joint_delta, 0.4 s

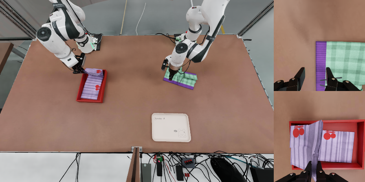R joints 24 -17 -9 -146 -2 128 -69, 405 -409 224, -1 1 -100, 100 -5 -1, 12. L joints -9 5 -22 -145 16 148 66, 396 308 91, 3 10 -99, -94 35 0, 46. Camera 825 23 939, -33 -1 -94, 0 100 -2

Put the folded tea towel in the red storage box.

R488647472576512571441488 L500500500500500500500501
